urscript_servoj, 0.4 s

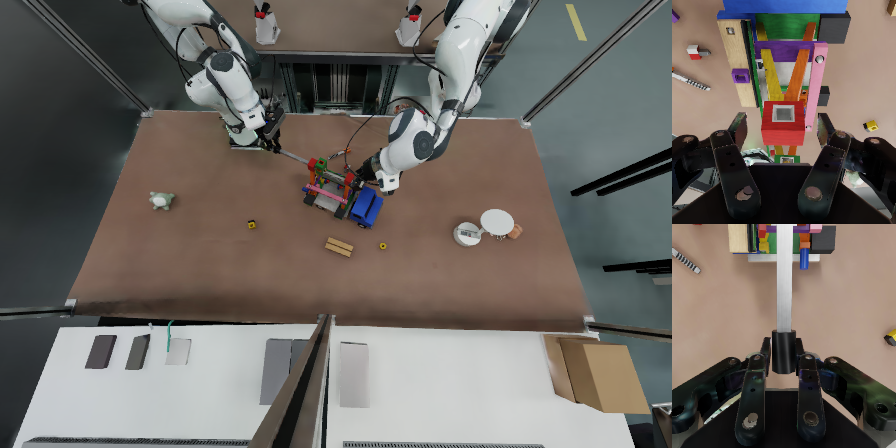R joints 46 -35 -4 -155 3 132 -24, 284 -245 285, 8 19 -98, 91 -41 -1, 24. L joints -55 8 22 -111 -38 117 -81, 435 92 297, -21 -43 -88, 91 -42 -1, 62. Camera 877 25 1053, -31 0 -95, -2 100 0
servoj([0.8080, -0.6139, -0.0766, -2.7084, 0.0504, 2.2982, -0.4189]) # right
rq_move(182) # right
servoj([-0.9580, 0.1317, 0.3807, -1.9411, -0.6694, 2.0476, -1.4191]) # left
rq_move(69) # left

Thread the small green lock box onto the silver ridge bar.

rq_move(255) # right
servoj([-0.9651, 0.1313, 0.3768, -1.9591, -0.7025, 2.0836, -1.3997]) # left
rq_move(68) # left
